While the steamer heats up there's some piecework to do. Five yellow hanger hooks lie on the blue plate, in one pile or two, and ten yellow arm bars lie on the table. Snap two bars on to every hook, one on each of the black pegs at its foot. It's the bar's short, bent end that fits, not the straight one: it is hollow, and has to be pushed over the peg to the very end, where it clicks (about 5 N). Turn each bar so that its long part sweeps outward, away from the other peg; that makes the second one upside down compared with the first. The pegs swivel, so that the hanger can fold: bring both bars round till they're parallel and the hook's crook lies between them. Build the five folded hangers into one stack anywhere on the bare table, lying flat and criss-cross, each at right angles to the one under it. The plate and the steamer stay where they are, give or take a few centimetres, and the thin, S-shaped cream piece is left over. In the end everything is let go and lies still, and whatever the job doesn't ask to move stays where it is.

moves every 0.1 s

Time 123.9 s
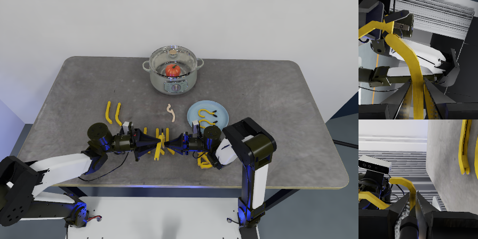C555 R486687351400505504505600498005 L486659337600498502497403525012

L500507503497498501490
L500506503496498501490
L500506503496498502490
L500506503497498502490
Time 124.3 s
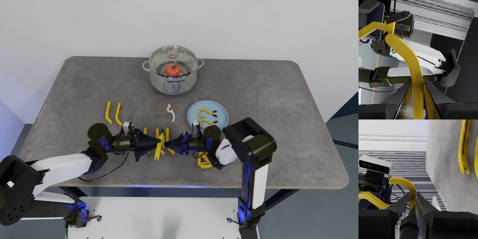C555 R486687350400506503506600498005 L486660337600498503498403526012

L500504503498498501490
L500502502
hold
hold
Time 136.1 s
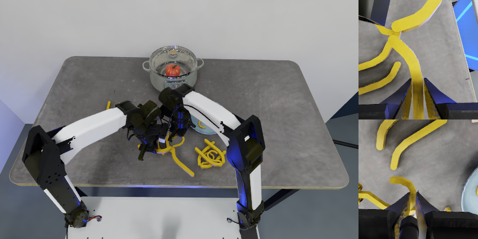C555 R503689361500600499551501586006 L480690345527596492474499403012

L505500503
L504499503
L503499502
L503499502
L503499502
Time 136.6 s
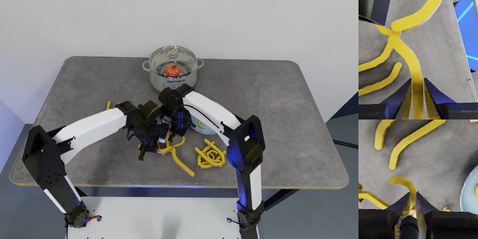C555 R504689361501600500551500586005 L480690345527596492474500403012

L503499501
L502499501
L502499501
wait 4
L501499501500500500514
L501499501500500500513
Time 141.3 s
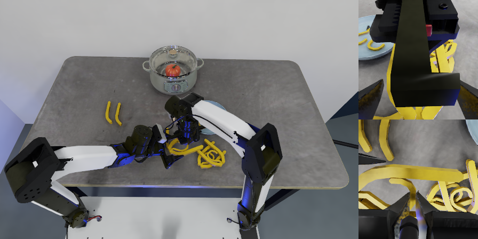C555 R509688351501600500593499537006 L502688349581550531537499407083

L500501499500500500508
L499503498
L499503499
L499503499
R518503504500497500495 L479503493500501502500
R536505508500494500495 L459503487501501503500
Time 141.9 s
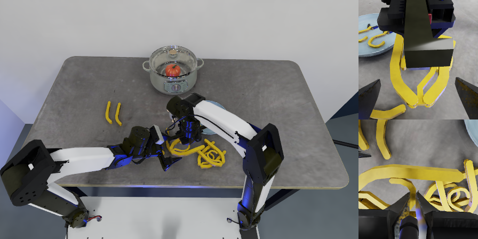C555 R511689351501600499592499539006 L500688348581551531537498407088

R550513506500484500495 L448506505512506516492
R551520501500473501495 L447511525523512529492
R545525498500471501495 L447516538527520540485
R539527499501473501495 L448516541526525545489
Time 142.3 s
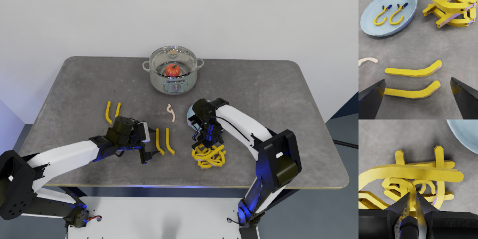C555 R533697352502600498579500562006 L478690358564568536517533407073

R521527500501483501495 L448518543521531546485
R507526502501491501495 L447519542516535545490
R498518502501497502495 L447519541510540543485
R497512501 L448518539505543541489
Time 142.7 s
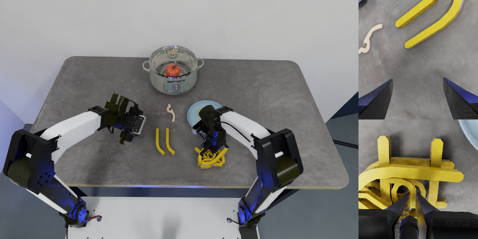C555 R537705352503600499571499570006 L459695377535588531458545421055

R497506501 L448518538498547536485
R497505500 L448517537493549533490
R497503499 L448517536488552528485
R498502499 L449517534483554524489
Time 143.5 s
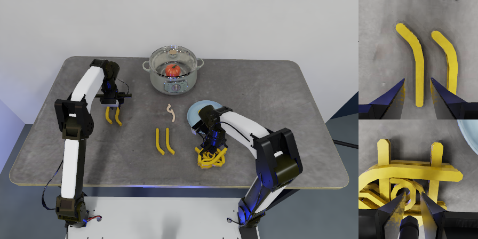C555 R536703353502600499570499572018 L428703405500600494400500500027

R495475513500474501500 L498503489494504501500
R493488521499457501500 L500502493496502500500
R492499526498447500500 L500502493496501500500
R492501527499444501500 L499504493496501500500
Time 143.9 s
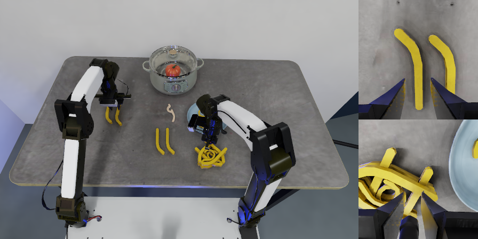C555 R533699362501600500526500597018 L428703404500600492400500502027

R492502528499444501500 L500504495497501500500
R492503528499444501500 L500503497
R492503527499443501500 L500502497
R492503526499443501500
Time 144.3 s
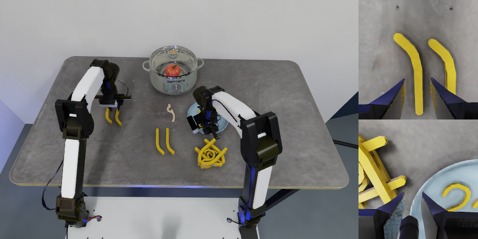C555 R531700372501600500466500594018 L428704403499599490400500502027

R492503526498443500500
R492503526498443500500
R492503525498443500500
R493504525498443500500
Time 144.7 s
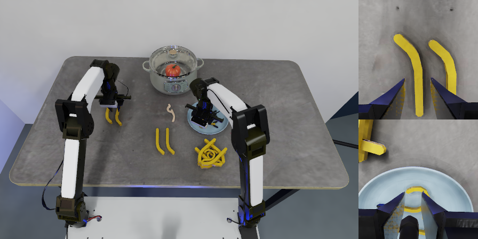C555 R527701385501600501409500542018 L428704403500599489400500502027

R494504521498450500500
R495504516497458500500
R498502506497475500500
R500502499497489500500
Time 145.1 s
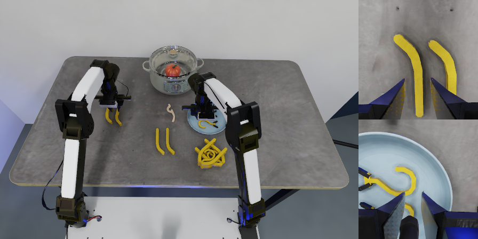C555 R525702391500600501400500500018 L428704403500599489400500502027

R501501496497497500500
R500501496
R501502496
R501502496
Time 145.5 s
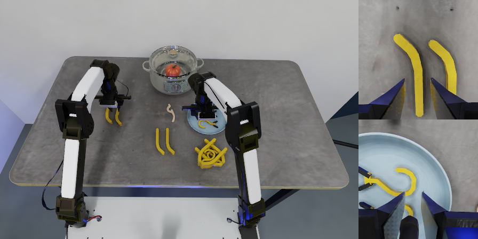C555 R526702391500600500400500498018 L428704403500599489400500502027

R501501497
hold
hold
hold
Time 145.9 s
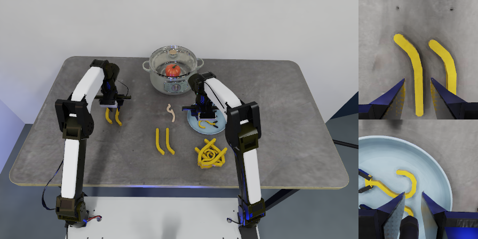C555 R526703390500600498400500498018 L428704403500599489400500502027

hold
R500507501 L500510501
R500513501500502500500 L500520501
R499517501 L500522501
R499518502501503500500 L500518502
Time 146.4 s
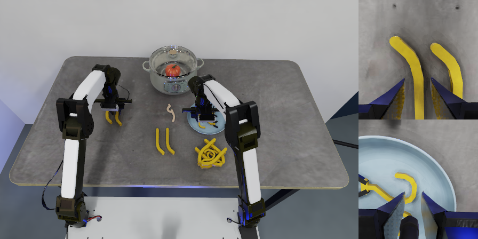C555 R526706390501600498400501499018 L428710402500599488400500502027

R499515502501503500500 L500511503
R499513502501503500500 L500507502
R500509501 L499504501
R500506501 L499502500
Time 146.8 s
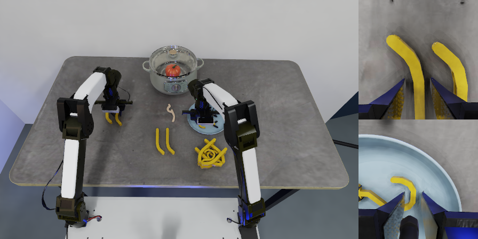C555 R526711390500600498400500501018 L428713403500599489400500503027

R500503501
R500502501
hold
hold
hold
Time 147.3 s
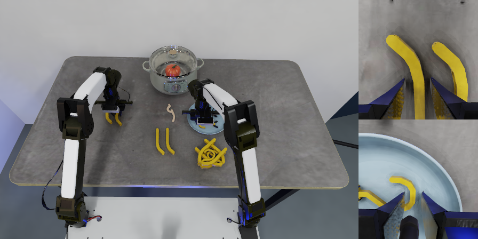C555 R526711391500600499400500502018 L428713403500599489400500503027

hold
hold
R500501500500501500481 L500500500500500501473
R500501499500501500481 L500500500500500501473
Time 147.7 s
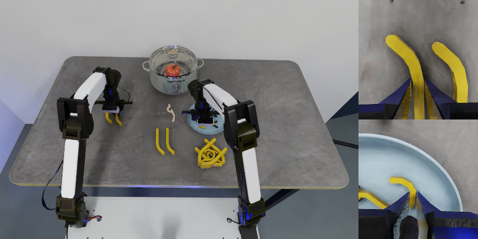C555 R526712391500600499400500502007 L428713403500599489400500503014

R500500500500500500493 L500500500500500501487
R500500500500500500495 L499500500500500500489
R500500500500500500495 L499500500500500500489
R500500500500500500495 L500500500500500500489
R500486499 L503479497502493499490
R499472499 L506458493504486498490
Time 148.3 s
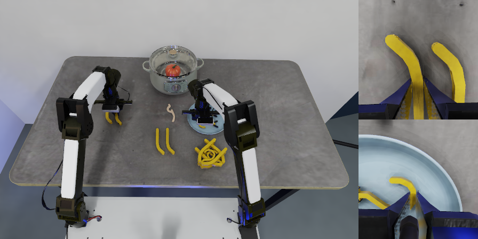C555 R526710391500600498400500503006 L428709403500600491400500499012

R491462493503515506495 L514455482509468492490
R483460487506529511495 L523467473512454487490
R475467482506541518495 L528476474511446481490
R469475482506545522495 L529476478510444477490
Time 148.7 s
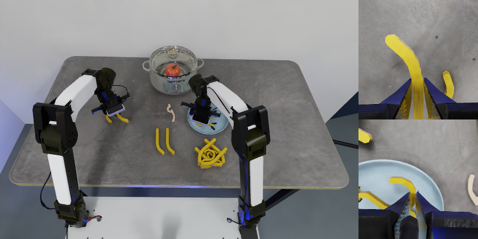C555 R520697385488599507408486537006 L436696391514599508416516449012

R468478483502547526495 L530475477506444472490
R467477485500548528495 L530473477503445469490
R466476484496546531495 L531473477498448464490
R466476484494545533495 L531472475495451461490
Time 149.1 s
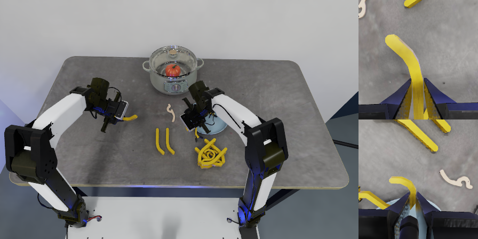C555 R511691378468593518445466576006 L443688382533591525467536413012

R467477484489542535495 L532470474490455458490
R468478485486540536495 L532468474487458457490
R472482486482537538495 L532467473482462455490
R476484487479535538495 L532466472478466453490
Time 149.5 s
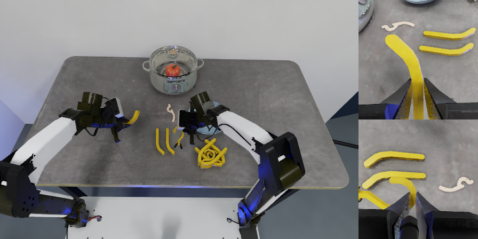C555 R500687369442577526510475596006 L454678368559571538539515409012

R479486488476531539495 L532466471473471452490
R480487488474528539495 L532465470470475452490
R482488488470524539495 L531464469467481454490
R484487488468521539495 L530463469465485455490
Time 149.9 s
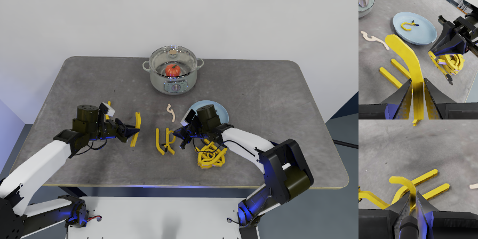C555 R495687363421556526545523586006 L465669356580547537557455432012

R485487488466517538495 L529463468461491457490
R485487488465513536495 L529463467459495459490
R486488487463508534495 L528463467457501463490
R487488486462505532495 L527462466456504465490
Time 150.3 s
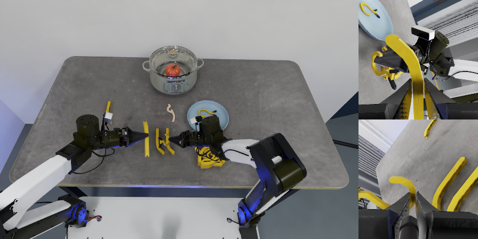C555 R491689357407532519537577553006 L476659343595521524527407475012

R488488485461500528495 L526462465454509469490
R488487485461497526495 L526462464454512473490
R490488486466494521495 L518477478467511481490
R492488487472494516495 L511493492479508488490
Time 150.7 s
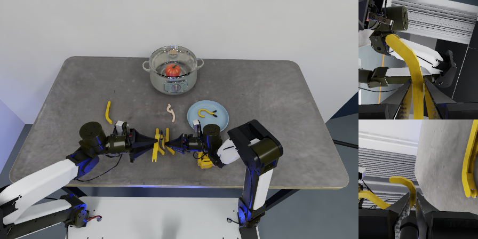C555 R487689352401513507514598511005 L484651333600503508501402521012

R496488492485496510495 L504500500491504494490
R498489496496498505495 L501498500499502496490
R499491499502499503495 L500496499503501497490
R500493500503499502495 L500496500503501498490
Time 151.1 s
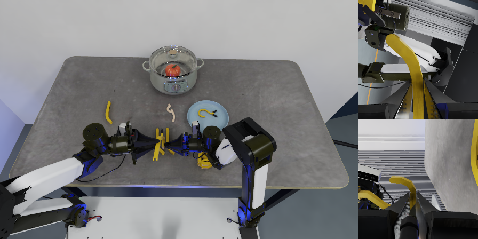C555 R486688350400507503507600496006 L486654333600500505498405531012

R500493500504500502495 L499494499503500498490
R499494500504500501495 L499494499503500498490
R500495500503500501495 L499494499503500498490
R500498501 L499494499503500498490
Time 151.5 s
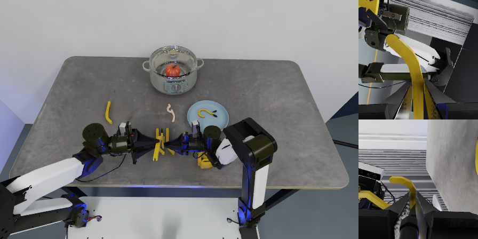C555 R486686350400506502506600498006 L486653333600499505497405530012

L499496499
L500497500
L500499500
hold
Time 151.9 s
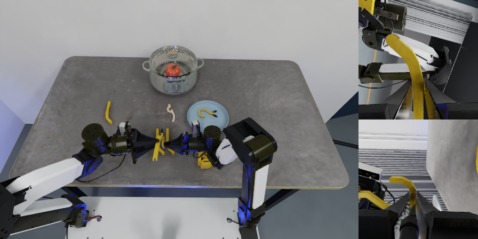C555 R486686350400505502505600499006 L485652333600498505496404529012

hold
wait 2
L501503503500501502490
L501506506500502503490
L501508506
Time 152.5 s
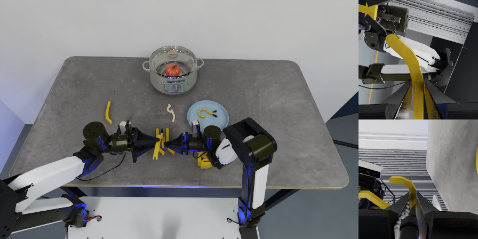C555 R486686350400505502505600499006 L486654335600500504498404529012

L501508504
L501506503
L501505502
L500505502
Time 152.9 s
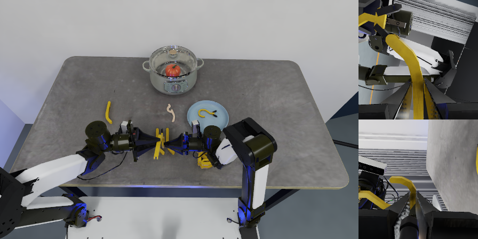C555 R486686350400505502505600499006 L486656336600500504499404529012

L500505502
L500507503
L501508504
L501509504
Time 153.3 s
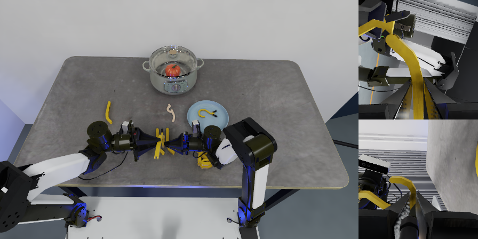C555 R487686351400506503505600499006 L486658337600500503499404529012

L500509505
R500499498 L500510505
R499498497 L501512505
R499498496 L501511504
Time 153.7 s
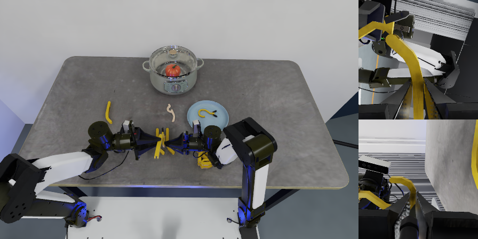C555 R487687352400507505506600497005 L486659339600498502498403526012

R499497495 L500509503497499502490
R499496495501497501495 L500506501496499502490
R499497495501497501495 L500504499496498502490
R499497496 L500505500496498502490
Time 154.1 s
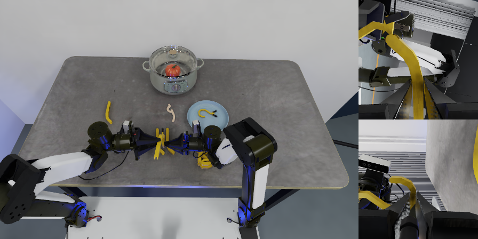C555 R487687351400506504506600498005 L486659338600498502498403526012

R500499498 L500506503496498502490
L501507504496498502490
L501507504496498502490
L500507504496498502490
L500507504496498502490
L500506504497498502490
L500505504497498502490
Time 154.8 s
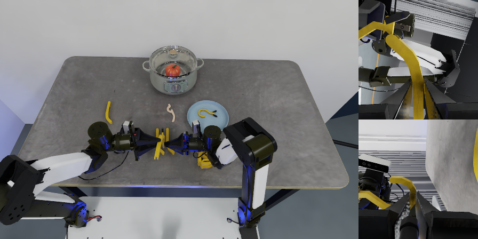C555 R487687351400506503506600498005 L486659338600499502498404527012

L500505503498498501490
L500504503
L500502502
hold
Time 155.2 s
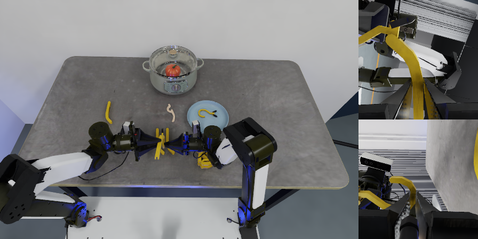C555 R487687350400506502506600498005 L486660338600499502499404528012

hold
L500500501500499500514
L500500501500499500513
L500500501500500500510
R501507509497506498495 L500492493503505498500
